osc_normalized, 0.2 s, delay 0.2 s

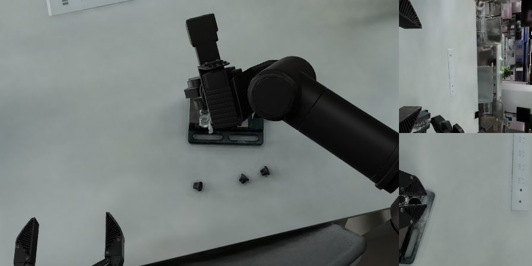R 595 -46 75, 48 3 -87, 5 -100 -1, 15. L 371 216 227, 96 -15 -24, -15 -99 2, 108. Camera 158 66 1095, 31 -7 -95, -22 -97 0

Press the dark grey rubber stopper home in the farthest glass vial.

[0.002, 0.002, 0.011, -0.002, 0.000, 0.004, 1.00, 0.000, 0.000, 0.000, 0.000, 0.000, 0.000, -1.00]
